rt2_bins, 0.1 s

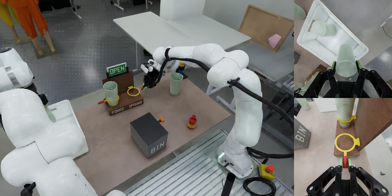R 634 -165 96, 5 64 -77, 100 -9 -1, 17. L 672 481 245, 0 0 -100, 70 71 0, 70. Camera -182 337 982, 59 -38 -72, -54 -84 1

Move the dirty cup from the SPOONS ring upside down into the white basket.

0 128 128 128 128 128 128 255 131 130 117 127 128 133 165
